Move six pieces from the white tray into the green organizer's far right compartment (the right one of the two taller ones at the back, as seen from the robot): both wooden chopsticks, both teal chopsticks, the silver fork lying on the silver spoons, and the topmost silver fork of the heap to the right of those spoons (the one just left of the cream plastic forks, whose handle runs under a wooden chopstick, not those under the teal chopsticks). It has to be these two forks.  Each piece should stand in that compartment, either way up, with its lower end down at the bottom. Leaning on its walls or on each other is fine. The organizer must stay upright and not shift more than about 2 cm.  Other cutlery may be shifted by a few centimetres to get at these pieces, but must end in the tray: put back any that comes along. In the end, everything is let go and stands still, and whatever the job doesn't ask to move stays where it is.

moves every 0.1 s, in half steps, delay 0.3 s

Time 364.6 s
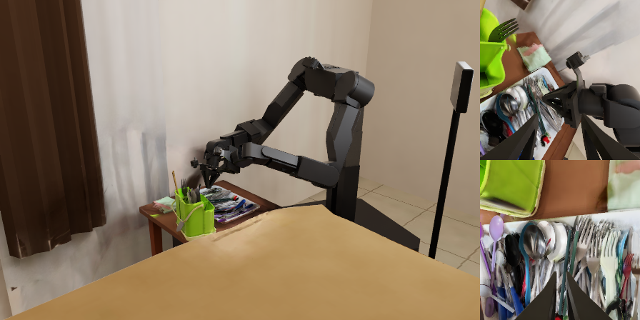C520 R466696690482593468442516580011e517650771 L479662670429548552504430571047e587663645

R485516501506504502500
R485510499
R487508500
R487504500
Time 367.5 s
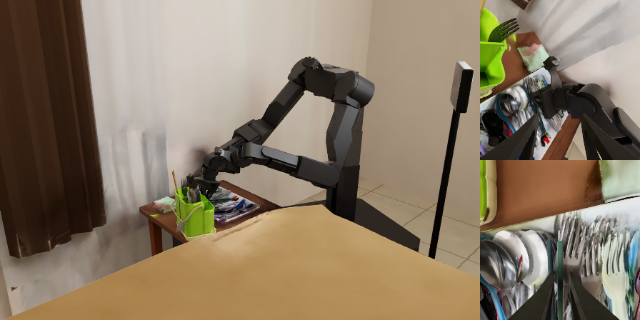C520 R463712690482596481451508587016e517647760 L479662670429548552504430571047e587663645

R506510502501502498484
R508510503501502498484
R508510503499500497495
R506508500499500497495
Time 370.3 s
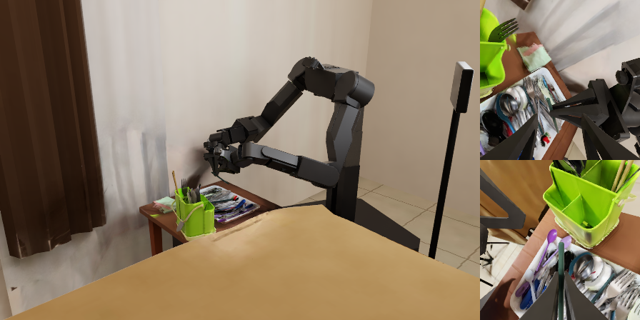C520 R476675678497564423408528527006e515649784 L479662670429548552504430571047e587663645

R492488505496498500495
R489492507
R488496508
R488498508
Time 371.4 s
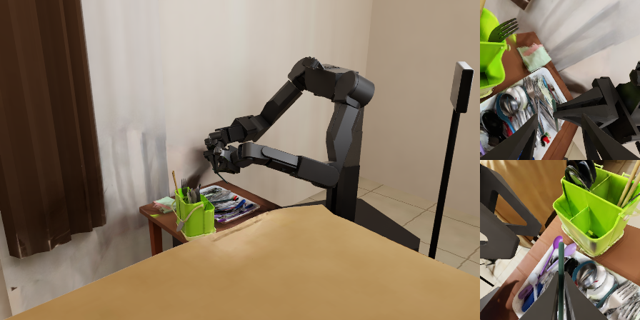C520 R477672678500560420406528520006e514648784 L479662670429548552504430571047e587663645

R494498504
R494498504
R494498504
R494498504
R494498504
R494498504
R497498503
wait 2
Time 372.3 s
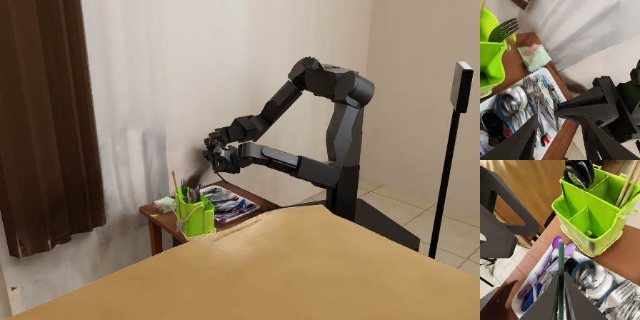C520 R476672678500559420406528521006e514648784 L479662670429548552504430571047e587663645

hold
L479518511
L457534525
L460538528
L467520526501502498495
L474512514499500502495
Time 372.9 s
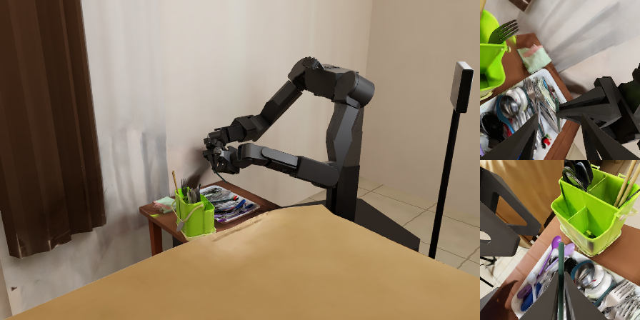C520 R476672678500559420406528521006e514647784 L477664671429548551504430571047e586663645

L481508510500500500479
L490504511500502500482
L492498505498502499466
L492498504498500499476
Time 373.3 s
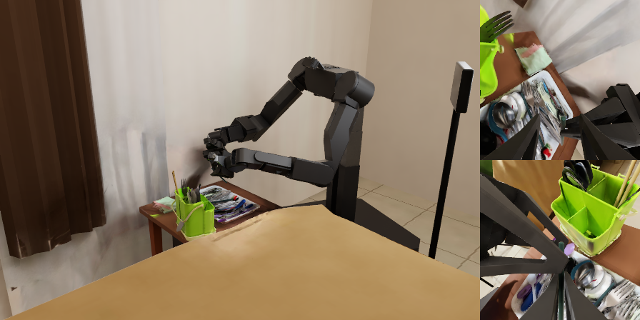C520 R476672678500559420406528521006e514647784 L472668674429548552504429570038e583662648

L493496502499500502489
hold
L496500499
L496500499
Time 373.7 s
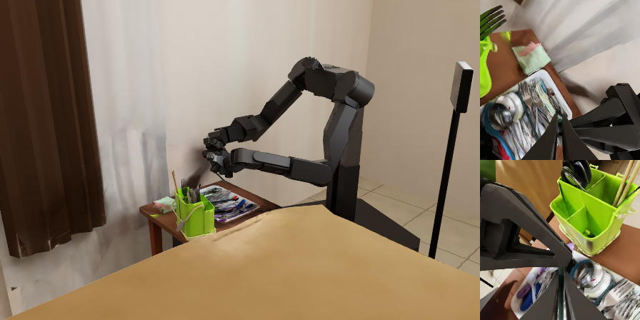C520 R475672678499560420406528521006e514647785 L471669676430548553504429570005e582662649

R501500498500498500514 L497500497
R501500498500498500511 L497500497
R501498498499498502509 L497500497
hold
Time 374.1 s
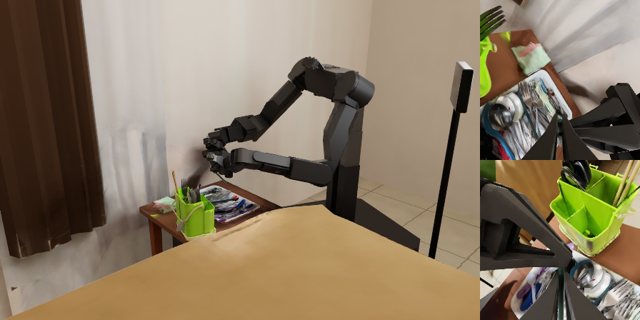C520 R475672678499559420406528521006e514647785 L471669676430548553505429570005e582662649

hold
hold
R498494523508508501500 L487476478487490501496
R499488544515514501500 L477456459476482502496
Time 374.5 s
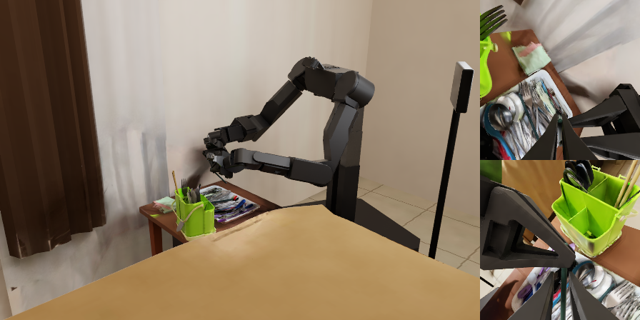C520 R476672678500559419406528520016e514647785 L471669676430548553504429570005e581662648

R508484537509508503500 L480446478485492507496
R516514519514512503500 L481438482481492510496
R516540508525520503500 L484450468473484505496
R526546499528520500500 L484438468470482506496
R532542488526518499500 L481424472469484510496
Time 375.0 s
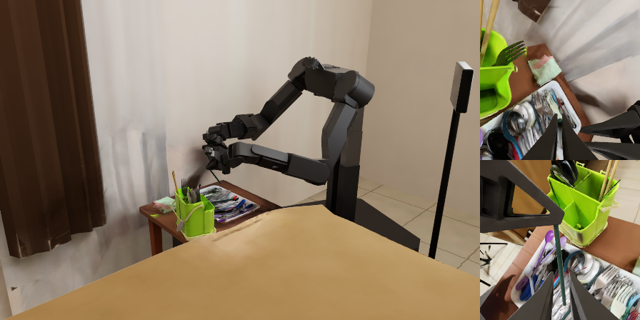C520 R473670685492566425408524531016e514647789 L467664669425553540497438578005e578659647

R531540486525520501500 L484426475469484510496
R529544491527520501500 L486434476470482506496
R531548490528520500500 L483438477472482507496
R527548491528520500500 L480436478471484509496
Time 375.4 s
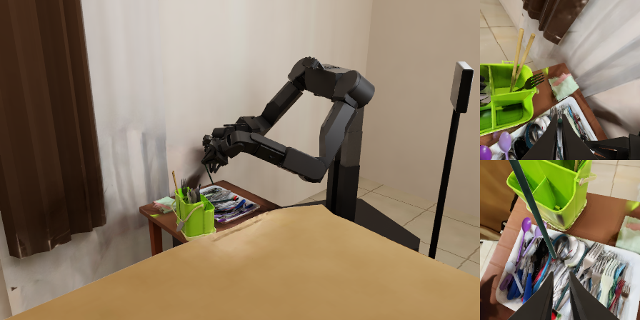C520 R472677688478579443416514552016e516650785 L463654661420557516486455588005e573656645

R526550493529520498500 L477442481470484506496
R520554499530524498500 L473448481471484504496
R516552497530524500500 L462458482473484505496
R517548494530522500500 L454472481473482503496
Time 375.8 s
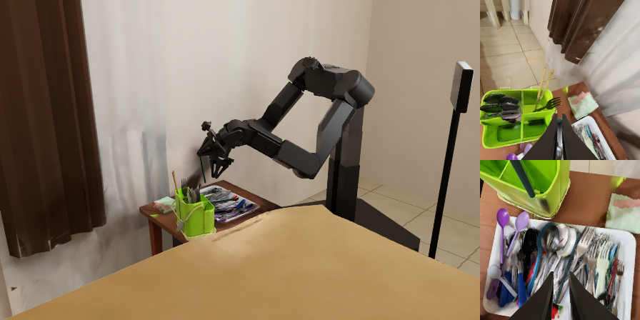C520 R474683688468588464426501567016e518651777 L460643654417555491473474593004e567650644

R513542494528522500500 L440496484475484499496
R506536496527520501500 L430506483477484500496
R503530497521514501500e493480455 L443516486484486498496e457476535
R502540501519514501500e495480456 L474518497493494495496
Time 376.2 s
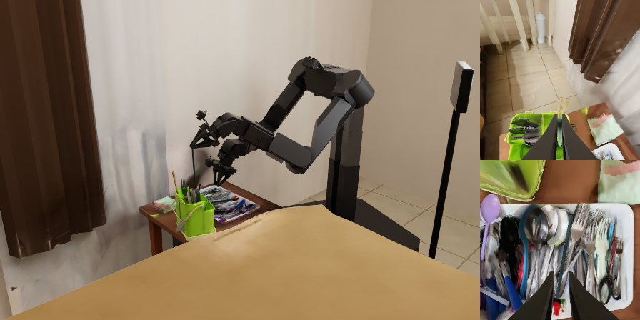C520 R476693689464593489439485578016e519652767 L452634648417547469461492592004e559643644

R496544505521514501500 L492514504
R499546502519514501500 L500504500
R503528497513508500500
R497520501506502500500
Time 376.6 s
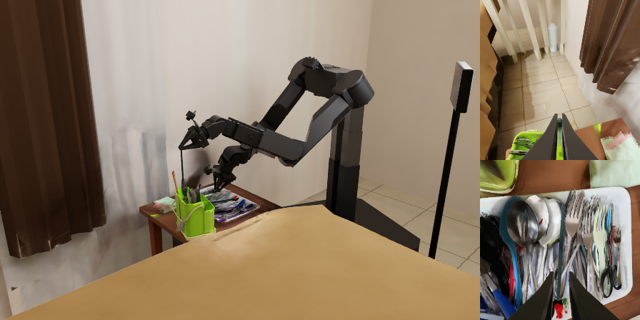C520 R476699690463593507450474582016e519649758 L444635645420543459455501589004e552638649

R492516504
R495520502e494490493
R500518500e495490492
R495514502
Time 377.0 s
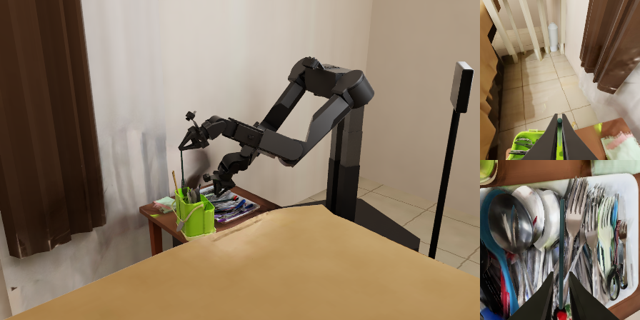C520 R475705690463592515454468583016e520648753 L444635645420544458455501589004e552638649

R495512502
R497516503
R501514498
R506510496
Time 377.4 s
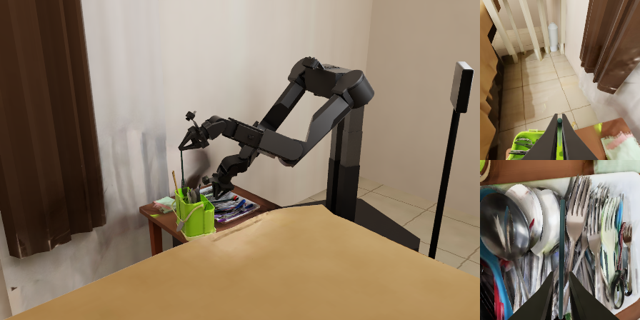C520 R474708691463592515454468583016e519647752 L444635645420544458455501589004e552638649

R509504493
R510502491
R510502491e498494493
R510502491
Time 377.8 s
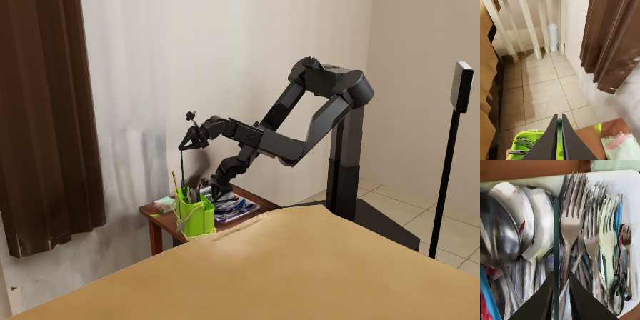C520 R473710692462591516454466582016e519647752 L444635645420544458455501589004e552638649

R503496492
R500496494
R500498494
R501498496
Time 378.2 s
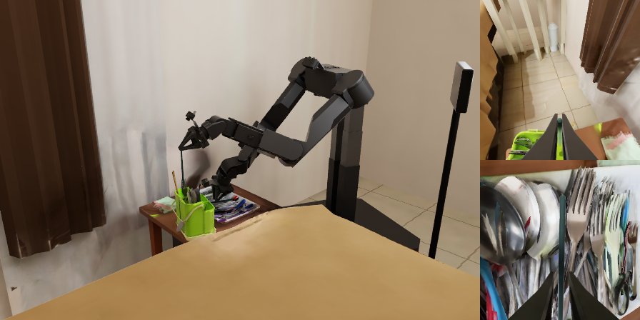C520 R474711692464592515453468582016e519646752 L444635645420544458455501589004e552638649

R501498496
R502498494
R502498494
R502498494
R504500495
R503500497
R503500497
R504500495
R504500495
R504500495
R503500497
R504500495
R504500495
R504500495
R504500495
R503500497
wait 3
R498504499 L500530500
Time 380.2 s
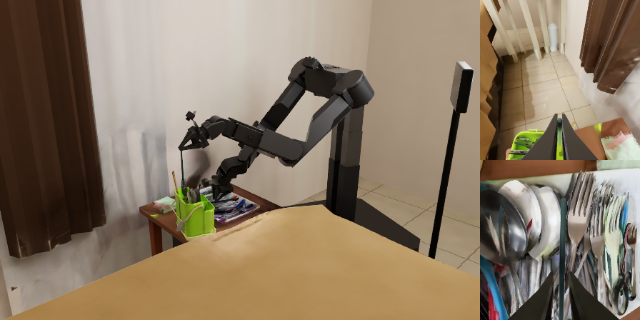C520 R474710691463592515453468582016e519646751 L444635645420544459455501589004e552639649

R496510499500502500500 L498560499
R496510500 L502574501502500494496
R497510501 L505592498504498489496
R495510502 L501582496503500492496
R497510503 L501570498503500492496
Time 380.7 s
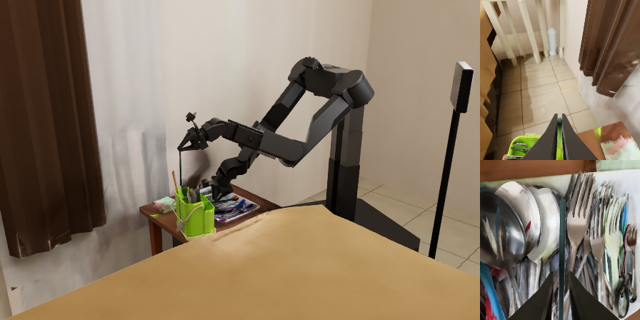C520 R473711691462591516454467582016e519646751 L443639646419541459455501589004e552640650

R499510502 L503578499502498490496
R500510500 L499582497501498492496
R500510500e496492494 L500576500503500491496
R502508501e496492494 L505582498504498489496
